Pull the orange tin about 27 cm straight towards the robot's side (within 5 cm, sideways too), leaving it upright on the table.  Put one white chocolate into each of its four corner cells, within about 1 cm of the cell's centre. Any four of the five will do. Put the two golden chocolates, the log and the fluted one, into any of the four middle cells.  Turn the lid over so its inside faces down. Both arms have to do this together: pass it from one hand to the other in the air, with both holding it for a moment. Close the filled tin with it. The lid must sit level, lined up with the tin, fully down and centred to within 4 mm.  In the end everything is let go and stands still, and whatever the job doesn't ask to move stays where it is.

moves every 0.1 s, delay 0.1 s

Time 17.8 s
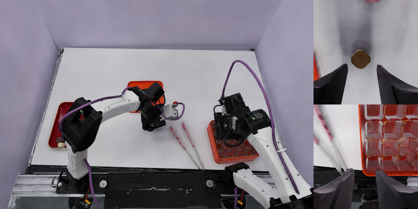C559 R568701337496593537600501509035 L500726360535594501509498400045

R458503514500484499519 L426462495504465498500
R439504521500478500500 L408480495502457500500
R425503529502474501500 L403495494501453501500
R416498536504472503500 L407499497502452500500
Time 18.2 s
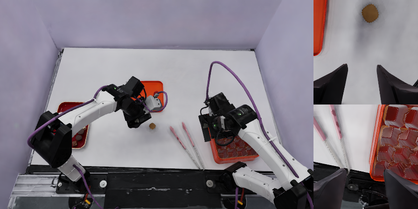C559 R557705338493595531596498528057 L480714359535592515538500407045

R412495539506471505500 L409499498503452500500
R409493539506469507500 L410497498505453499500
R407494536505467507500 L411497499505453500500
R406495533504465506500 L410498496504454500500
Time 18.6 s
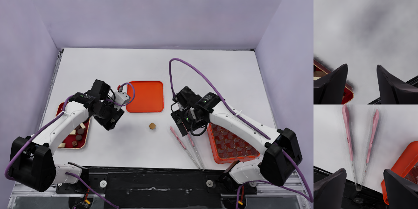C559 R534708348486595527584497555057 L451714357524592531576502435045

R408496530503464506500 L411500494503455500500
R410497527502464505500 L410502491502456500500
R428504519501470505500 L419505490501460500500
R444510512501475504500 L428506491501465500500
